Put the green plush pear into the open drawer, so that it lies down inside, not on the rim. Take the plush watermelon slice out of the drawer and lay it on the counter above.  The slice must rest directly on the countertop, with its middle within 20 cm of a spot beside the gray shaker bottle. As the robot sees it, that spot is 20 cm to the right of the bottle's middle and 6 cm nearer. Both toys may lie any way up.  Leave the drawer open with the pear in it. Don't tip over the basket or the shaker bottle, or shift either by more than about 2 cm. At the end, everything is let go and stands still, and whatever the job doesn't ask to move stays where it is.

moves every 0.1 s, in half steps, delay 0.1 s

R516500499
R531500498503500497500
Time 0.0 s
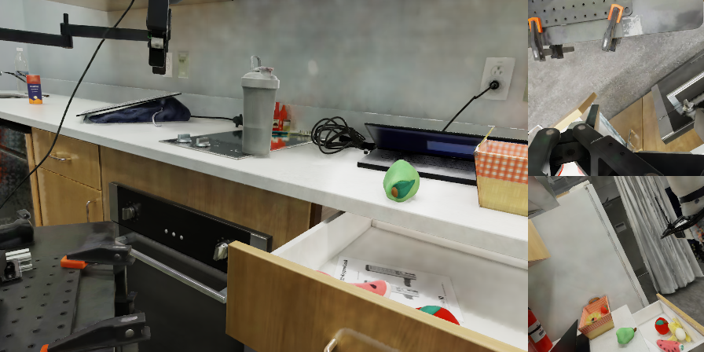C515 R457504401497599485477514596088e375407331

R572500494510502490500
R608500491516502482500
R646502485523504475500
R667506481527504471500
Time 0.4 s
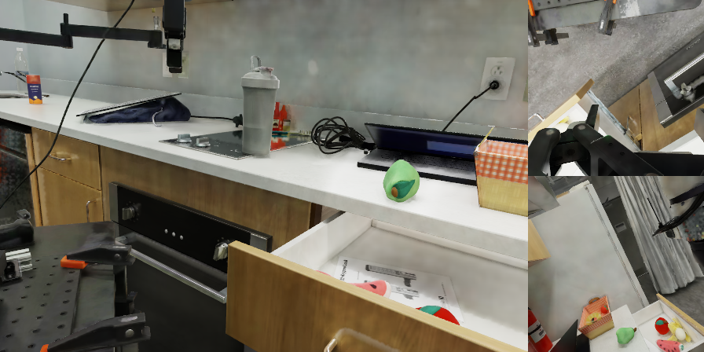C515 R467504402503600491479509597088e377406332

R662508478527504471500
R650510478525504474500
R615510481515502480500
R587508486509500486500
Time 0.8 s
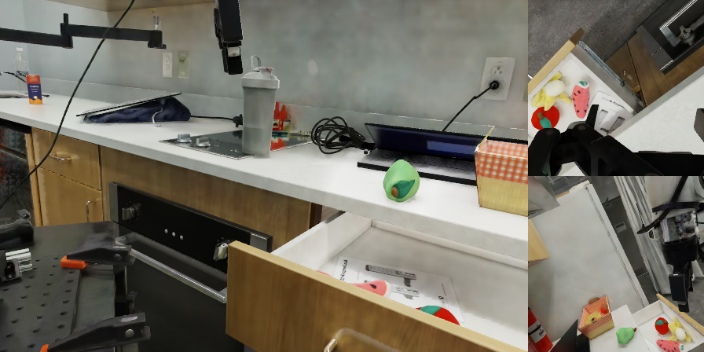C515 R491504400517598506483497599088e382404336

R551506493503498492500
R528502495
R516498496
R513496496
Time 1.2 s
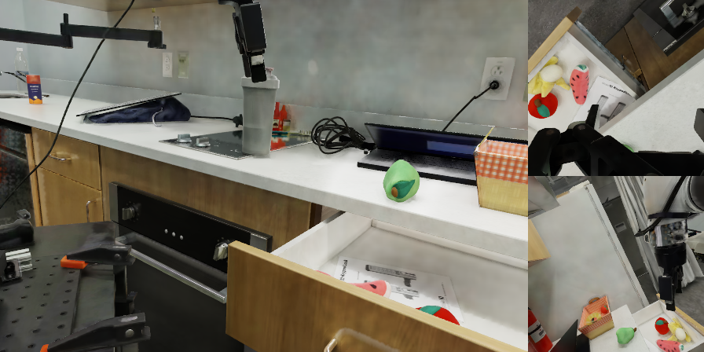C515 R498506400521597509484494599088e387402337

R511494495
R511496495
R510496493
R507498496
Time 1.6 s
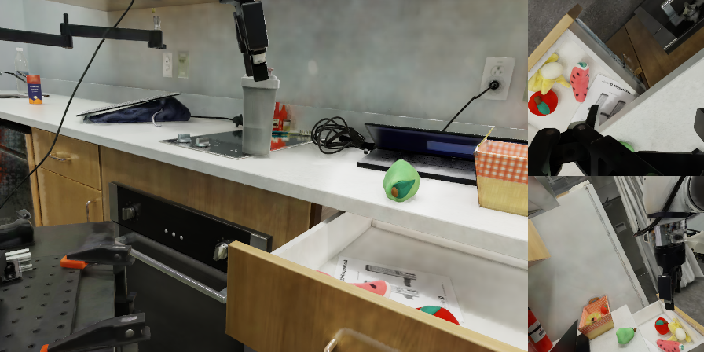C515 R498505399522597509483494598088e387402337

R506500497
hold
hold
hold
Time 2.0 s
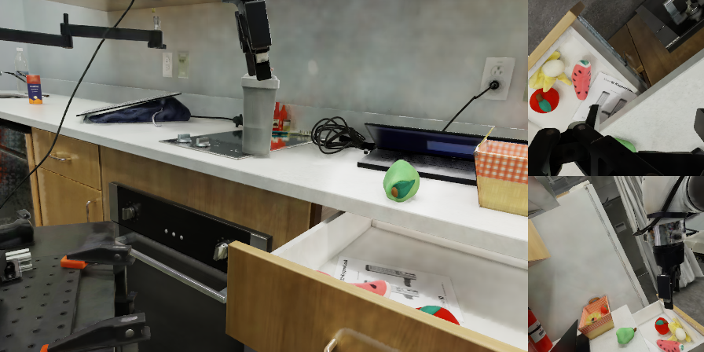C515 R499505399522597509483495598088e387402338

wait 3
R509510495
R519518490
R543542481494502503500
R561562472491506505500
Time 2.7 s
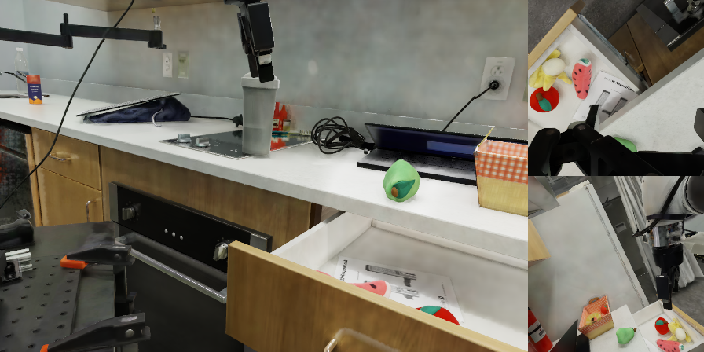C515 R501506398522597509483495598088e390402339

R586588465487508510500
R604606464484512512500
R612622467481516512500
R614632471481518512500
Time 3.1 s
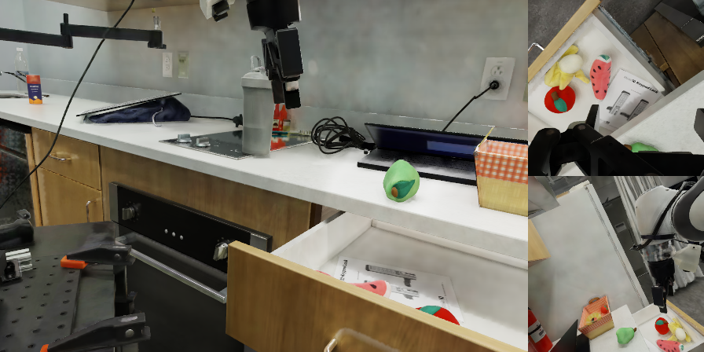C515 R512517390520598501485502599088e404400344

R604644481483518514500
R596650485483518514500
R582658490486516511500
R574662493487516510500
